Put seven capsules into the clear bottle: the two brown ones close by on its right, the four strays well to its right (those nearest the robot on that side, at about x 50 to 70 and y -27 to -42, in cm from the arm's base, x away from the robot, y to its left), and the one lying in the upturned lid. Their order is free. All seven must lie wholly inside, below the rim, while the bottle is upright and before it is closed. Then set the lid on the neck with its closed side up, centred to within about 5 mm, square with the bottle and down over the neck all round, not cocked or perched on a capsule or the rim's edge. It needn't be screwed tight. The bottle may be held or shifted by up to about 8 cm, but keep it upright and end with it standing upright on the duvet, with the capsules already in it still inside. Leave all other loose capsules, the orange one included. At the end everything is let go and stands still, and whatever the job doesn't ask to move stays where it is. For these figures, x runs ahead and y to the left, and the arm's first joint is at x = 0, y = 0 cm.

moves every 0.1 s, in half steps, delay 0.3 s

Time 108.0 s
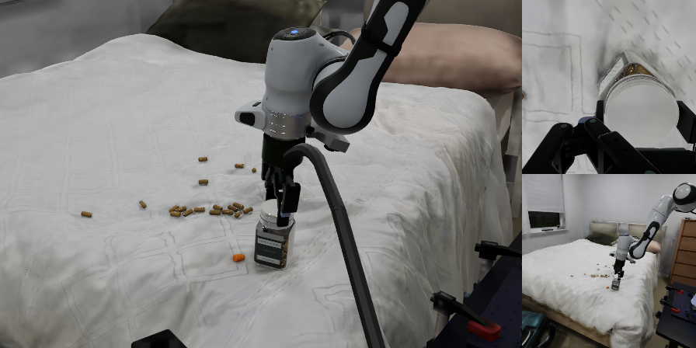C522 R511642544492599511531513406068e593497509

R504496499
R504494499
R505492497
R505492497
R511490499
R517486499
R519486500
R519486500497514501490
R520486498497528503490
R519486500497538503490
R519486500499544504490
R518486498499546504490
R518486498499548504490
R518486498499548504490
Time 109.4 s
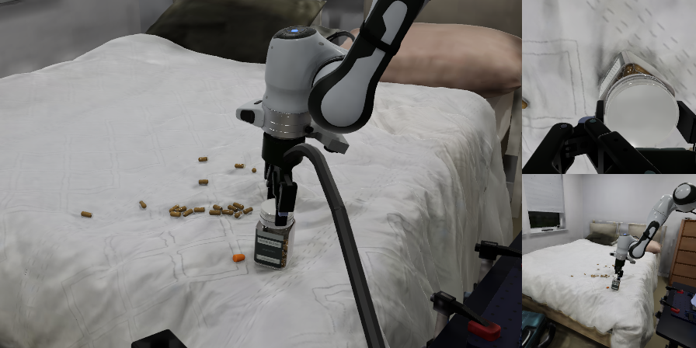C522 R511642545492599510519511403068e593496509

R520486498499550504490
R520488498497550503490
R520488498497550503490
R518492498499536502490
R517492499499522502490
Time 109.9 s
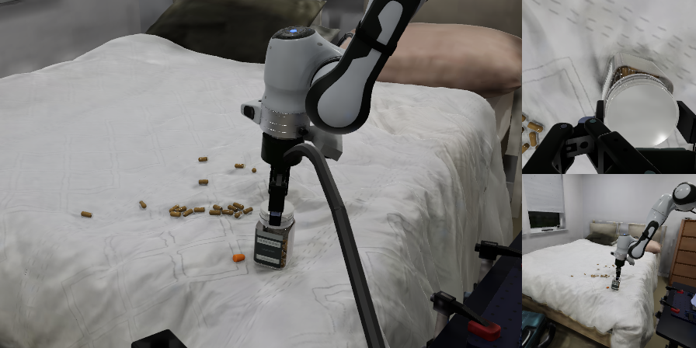C522 R511642545493599510490510401068e591496507

R515494499502512501490
R515496499500506500490
R515498499
R513500498
R513500498
